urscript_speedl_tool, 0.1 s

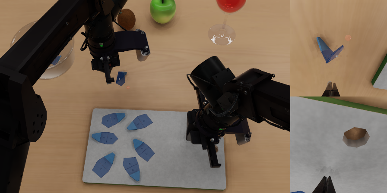R 74 690 269, -33 94 1, 10 5 -99, 0. L -116 664 437, -1 100 -3, 18 -3 -98, 0. Camera 722, -3 88 48, 100 4 0

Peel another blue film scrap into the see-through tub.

speedl(in_tool([0.000, 0.000, 0.000, 0.00, 0.00, 0.00]), a=5) # right
rq_move(255) # right
speedl(in_tool([0.032, -0.012, 0.005, 0.01, 0.05, -0.53]), a=5) # left
rq_move(185) # left
